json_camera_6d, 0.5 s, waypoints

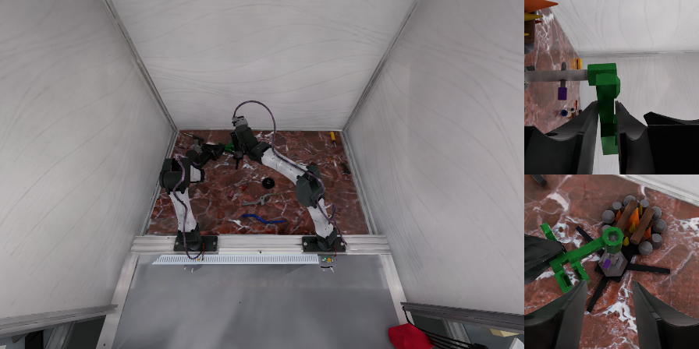R -116 -171 971, -39 -49 78, 91 -35 23, 41. L -217 -156 1049, 56 -73 40, -2 -49 -87, 13. Camera 964, 1 -51 -86
{"right": {"position": [-0.116, -0.171, 0.971], "rotation": [-0.165, -0.795, -0.584, 0.907, -0.355, 0.226], "gripper": 0.041}, "left": {"position": [-0.217, -0.156, 1.049], "rotation": [-0.828, -0.481, 0.290, -0.020, -0.491, -0.871], "gripper": 0.013}}

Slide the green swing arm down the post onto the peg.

{"right": {"position": [-0.115, -0.171, 0.972], "rotation": [-0.164, -0.795, -0.584, 0.907, -0.354, 0.226], "gripper": 0.041}, "left": {"position": [-0.217, -0.149, 1.056], "rotation": [-0.830, -0.492, 0.264, 0.002, -0.475, -0.880], "gripper": 0.000}}
